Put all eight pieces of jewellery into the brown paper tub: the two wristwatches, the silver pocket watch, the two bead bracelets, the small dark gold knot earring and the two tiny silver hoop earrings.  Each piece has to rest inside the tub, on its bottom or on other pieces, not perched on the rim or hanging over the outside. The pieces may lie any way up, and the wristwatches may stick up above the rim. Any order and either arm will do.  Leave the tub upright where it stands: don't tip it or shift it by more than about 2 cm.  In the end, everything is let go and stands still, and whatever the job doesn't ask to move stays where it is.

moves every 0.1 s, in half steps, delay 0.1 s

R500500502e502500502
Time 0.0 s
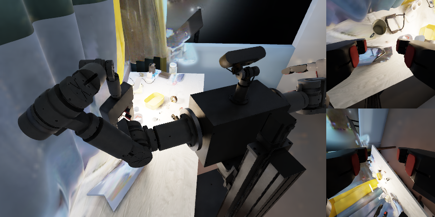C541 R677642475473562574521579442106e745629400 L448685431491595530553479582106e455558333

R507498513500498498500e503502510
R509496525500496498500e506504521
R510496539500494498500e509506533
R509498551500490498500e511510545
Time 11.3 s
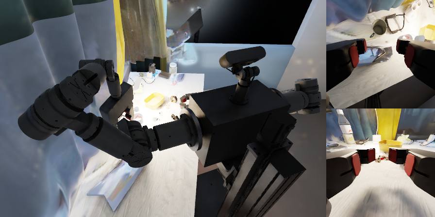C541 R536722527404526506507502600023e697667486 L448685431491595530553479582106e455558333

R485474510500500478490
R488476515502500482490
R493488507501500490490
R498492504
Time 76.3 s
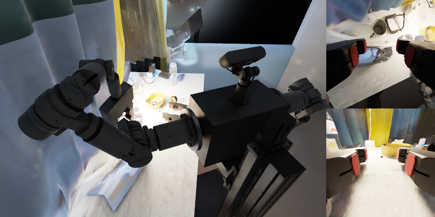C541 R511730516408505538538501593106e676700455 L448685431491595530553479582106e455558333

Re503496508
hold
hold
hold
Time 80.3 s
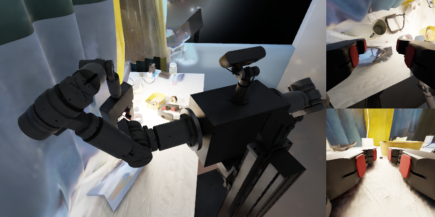C541 R498735522408505538538501593045e658696461 L448685431491595530553479582106e455558333

R496510500500500502513
R498510500
R500508500500500500506
R500504498498500500508
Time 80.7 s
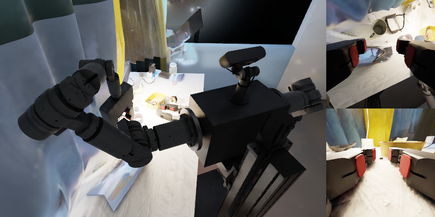C541 R496735522407504538538501593053e655696462 L448685431491595530553479582106e455558333

R500504498
R500502500500500500507
hold
R500504500500500498507
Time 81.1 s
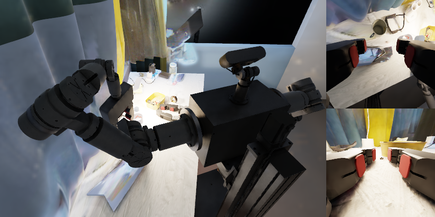C541 R496735522407503537537500593053e655696461 L448685431491595530553479582106e455558333

hold
R500502500498500500505
hold
hold
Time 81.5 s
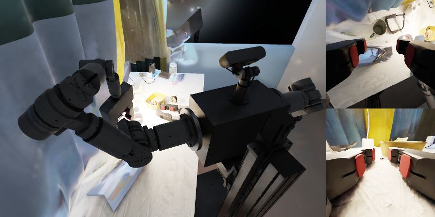C541 R496735522407504537537500593052e655696462 L448685431491595530553479582106e455558333

hold
R500504500500500500505
hold
hold
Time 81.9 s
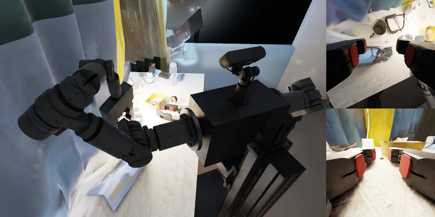C541 R496735522407503537537500593053e654696462 L448685431491595530553479582106e455558333

hold
hold
R502502500498500500505
hold
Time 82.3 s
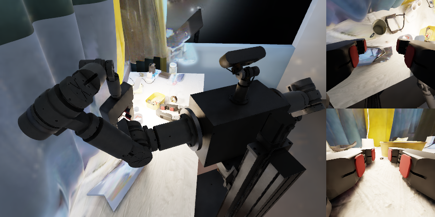C541 R496735522407504537537501593054e654696462 L448685431491595530553479582106e455558333

hold
hold
R500502500500500500506
hold
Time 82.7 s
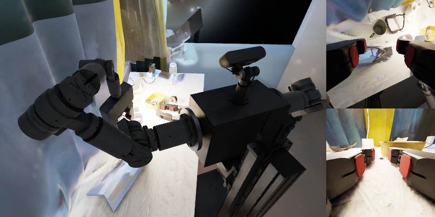C541 R496735522407504537537501593052e655696462 L448685431491595530553479582106e455558333

hold
hold
hold
hold
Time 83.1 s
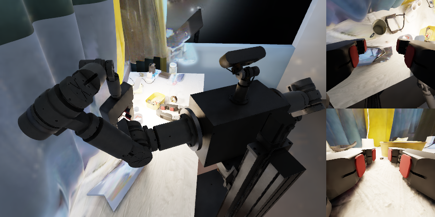C541 R496735522407503537537501593051e654695462 L448685431491595530553479582106e455558333

R500502500500500498506
hold
hold
hold
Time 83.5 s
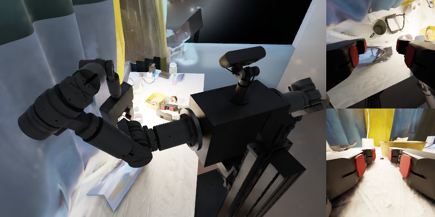C541 R496735522407504537537500593053e655696462 L448685431491595530553479582106e455558333

hold
R502500500
R502498500
R502498500500502500460
R502500500500500500460
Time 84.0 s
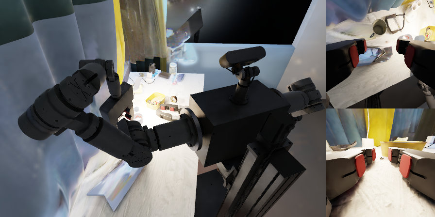C541 R496735522407504537537500593033e655696462 L448685431491595530553479582106e455558333

R500502500500500500496
hold
hold
R500494500
